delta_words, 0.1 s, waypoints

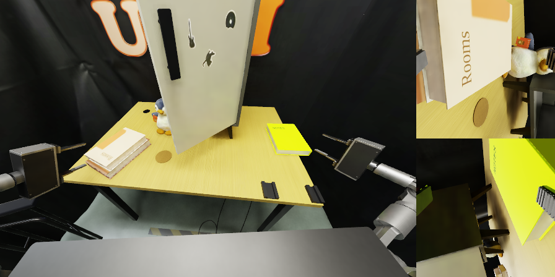R 554 473 475, -46 17 87, -9 97 -24, 81. L -534 428 370, 18 46 87, 23 -88 42, 92. Base. Head -2 42. Camera 578, -1 67 74, 100 1 0

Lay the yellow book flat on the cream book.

R right 12 down 8 near 5 tipaway 3 ccw 1 tipright 1 close 1 L up 1 away 1 tipaway 0 open 1 B500500500 E500499
